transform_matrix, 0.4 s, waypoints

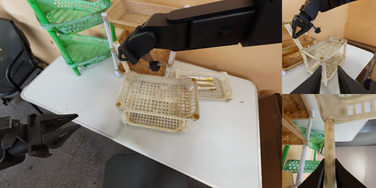R 560 94 265, 29 59 -75, -90 43 -1, 17. L 321 205 261, 44 -90 -4, -90 -44 0, 28. Base. Camera 219 26 586, 50 0 -87, 0 -100 0
right matrix: -0.315 -0.904 0.289 0.560 -0.685 0.427 0.590 0.094 -0.657 -0.012 -0.754 0.265; gripper: 0.017
left matrix: 0.017 -0.900 0.436 0.321 -0.039 -0.436 -0.899 0.205 0.999 -0.002 -0.042 0.261; gripper: 0.028
base: 0.000 0.000 0.000

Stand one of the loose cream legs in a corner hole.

right matrix: -0.274 -0.906 0.324 0.549 -0.584 0.424 0.692 0.081 -0.764 0.000 -0.645 0.264; gripper: 0.000
left matrix: 0.017 -0.900 0.436 0.321 -0.040 -0.437 -0.899 0.205 0.999 -0.002 -0.043 0.261; gripper: 0.029
